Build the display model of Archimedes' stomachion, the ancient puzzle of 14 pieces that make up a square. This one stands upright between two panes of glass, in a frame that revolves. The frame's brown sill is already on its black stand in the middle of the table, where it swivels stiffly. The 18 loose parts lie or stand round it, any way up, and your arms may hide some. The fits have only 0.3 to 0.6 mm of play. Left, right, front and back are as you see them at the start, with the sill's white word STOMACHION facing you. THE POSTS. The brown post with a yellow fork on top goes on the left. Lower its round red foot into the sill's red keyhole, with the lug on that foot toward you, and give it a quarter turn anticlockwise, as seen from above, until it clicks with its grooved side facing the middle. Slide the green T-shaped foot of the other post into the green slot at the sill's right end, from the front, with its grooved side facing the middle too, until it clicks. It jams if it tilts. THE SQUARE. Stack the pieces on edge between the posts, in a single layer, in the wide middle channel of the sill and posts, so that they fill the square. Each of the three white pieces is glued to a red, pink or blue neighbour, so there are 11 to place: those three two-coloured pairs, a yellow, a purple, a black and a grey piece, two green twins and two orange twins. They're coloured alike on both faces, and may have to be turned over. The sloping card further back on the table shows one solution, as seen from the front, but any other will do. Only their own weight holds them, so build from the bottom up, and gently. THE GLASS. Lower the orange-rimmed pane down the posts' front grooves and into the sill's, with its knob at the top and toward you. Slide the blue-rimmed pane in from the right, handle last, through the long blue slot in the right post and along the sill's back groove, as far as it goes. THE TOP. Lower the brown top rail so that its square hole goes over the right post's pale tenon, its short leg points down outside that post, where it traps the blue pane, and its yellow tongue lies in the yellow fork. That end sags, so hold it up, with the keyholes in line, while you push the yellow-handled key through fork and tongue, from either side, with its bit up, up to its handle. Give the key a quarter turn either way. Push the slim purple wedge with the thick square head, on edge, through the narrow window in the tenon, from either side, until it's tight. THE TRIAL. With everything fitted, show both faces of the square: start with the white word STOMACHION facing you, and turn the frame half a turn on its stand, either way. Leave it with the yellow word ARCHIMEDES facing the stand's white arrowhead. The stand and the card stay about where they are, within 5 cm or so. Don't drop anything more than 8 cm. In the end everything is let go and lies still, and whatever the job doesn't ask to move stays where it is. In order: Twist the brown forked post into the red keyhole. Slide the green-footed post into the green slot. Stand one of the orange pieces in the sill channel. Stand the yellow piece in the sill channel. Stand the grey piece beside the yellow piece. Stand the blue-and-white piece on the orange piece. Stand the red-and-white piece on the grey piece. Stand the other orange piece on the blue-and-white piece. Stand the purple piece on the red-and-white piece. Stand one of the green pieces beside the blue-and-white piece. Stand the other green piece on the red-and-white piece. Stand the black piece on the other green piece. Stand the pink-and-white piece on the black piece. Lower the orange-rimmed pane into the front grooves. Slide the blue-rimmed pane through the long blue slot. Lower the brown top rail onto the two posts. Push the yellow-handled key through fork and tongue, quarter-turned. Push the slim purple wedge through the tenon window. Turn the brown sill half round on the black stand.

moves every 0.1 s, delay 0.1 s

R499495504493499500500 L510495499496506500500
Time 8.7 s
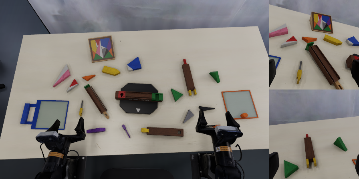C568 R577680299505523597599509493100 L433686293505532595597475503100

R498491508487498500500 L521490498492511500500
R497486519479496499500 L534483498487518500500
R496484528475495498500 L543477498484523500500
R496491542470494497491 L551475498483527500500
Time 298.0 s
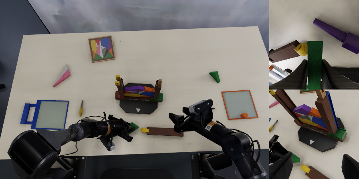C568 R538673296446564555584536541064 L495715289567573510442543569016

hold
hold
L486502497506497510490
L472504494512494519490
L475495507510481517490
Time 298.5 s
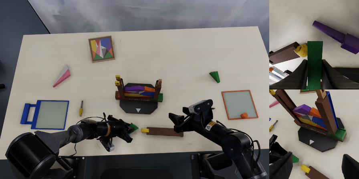C568 R538673296446564555584536541064 L493715288563576513440537571016

L484486523504468510490
L498476530496461499490
L508471531492459492490
L516469527489460487490
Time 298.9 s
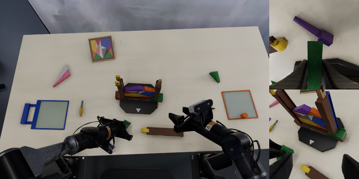C568 R538673296446564555584536541064 L487711293546583533417526550016

L519470523486462485490
L521471518484463483490
L523472514482465482490
L524473509480466481490
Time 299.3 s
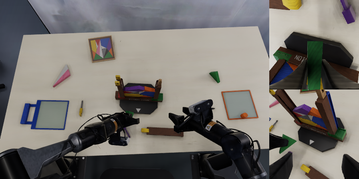C568 R538673296446564555584536541064 L493702300543581541410543509016

L525475507479467481490
L525478503476468482490
L525479501475469482490
L525480498473471483490
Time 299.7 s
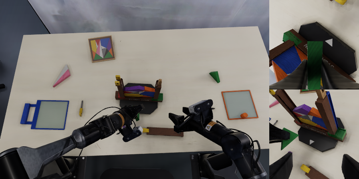C568 R538673296446564555584536541064 L500694302544580540425558467016

L525481497471472483490
L525481496469474484490
L524481496468474484490
L521482499466476485490
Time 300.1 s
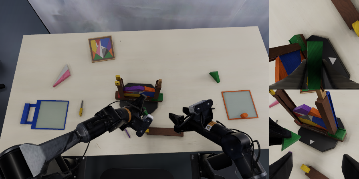C568 R538673296446564555584536541064 L507688301548582530451554431016

L519483501465477486490
L512485509464480486490
L508486516463483486490
L506485531466487484490
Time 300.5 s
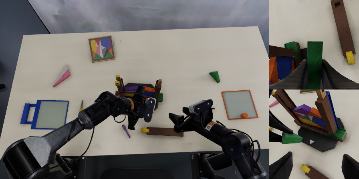C568 R538673296446564555584536541064 L511683302555582512479528406016

L507484543469490481490
L508492550481495485490
L509502552491498490490
L508506544497500495490
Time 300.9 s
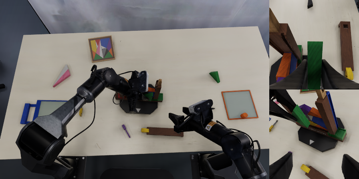C568 R538673296446564555584536541064 L512681316568574497494501400016

L507505538499501497490
L509502523
L511501512
L509500505
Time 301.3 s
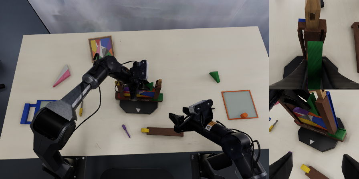C568 R538673296446564555584536541064 L513684327569573496494500400016

L507498503
L506497503
L506497502
L506497502
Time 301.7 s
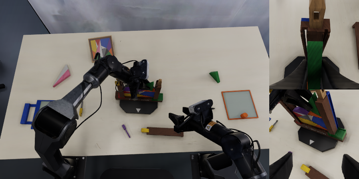C568 R538673296446564555584536541064 L514684328569573496494500400016

L504497502
L503498501
L501499501
hold
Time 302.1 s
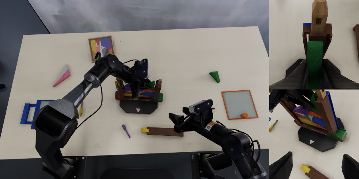C568 R538673296446564555584536541064 L515684328570571496494500400016

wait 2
L501500500
hold
L501501500
L501501499
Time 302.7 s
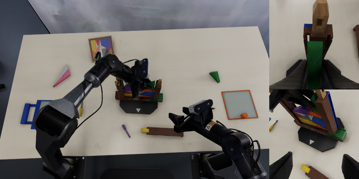C568 R538673296446564555584536541064 L515684328570571496494500400016

L501501498
L502501498
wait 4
L501501501
L502501501
L503502500
L503502500
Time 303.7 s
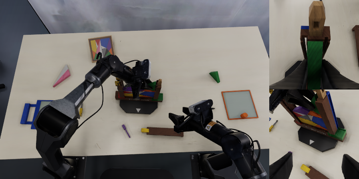C568 R538673296446564555584536541064 L516684327570571495493500400016

L503502500
L503502501
L503501502
L502501502
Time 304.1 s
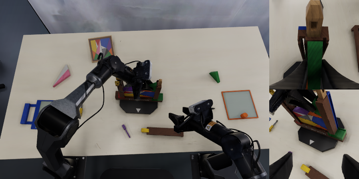C568 R538673296446564555584536541064 L517685327570571494492500400016

L501500502
L501500502
L501500502
hold
hold
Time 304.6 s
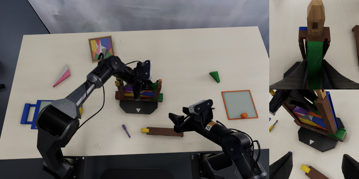C568 R538673296446564555584536541064 L517685327570571495492500400016

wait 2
L499499501
L498499502501499500490
L497498503
L497498503502499500490
L496497502
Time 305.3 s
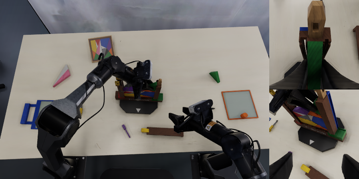C568 R538673296446564555584536541064 L517685327570571495493500400016

L496497502502499500490
L496497501
L496497501
L496497501
L496497501
L496497501
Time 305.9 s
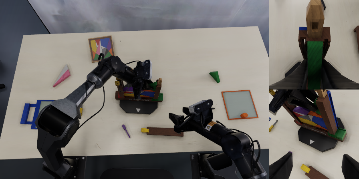C568 R538673296446564555584536541064 L517685328570571496494500400016

L496498501
L497499501
L498500501
hold
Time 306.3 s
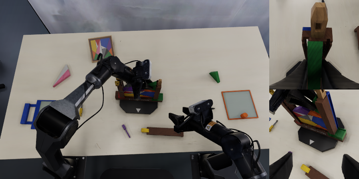C568 R538673296446564555584536541064 L517684328570571497495501400016

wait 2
L500501499
L500501498498501501490
L501501497
L501502496
L503502498
L505502499
L504502499
L504502498
L504502498
L504502498
L504502498
L503502499
L502502499
L501501498
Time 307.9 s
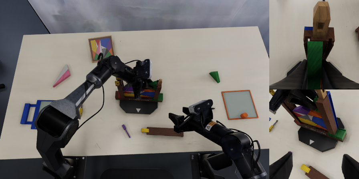C568 R538673296446564555584536541064 L517684328570571497495501400016

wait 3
L499500500
L498500500
L497499500
L497499499
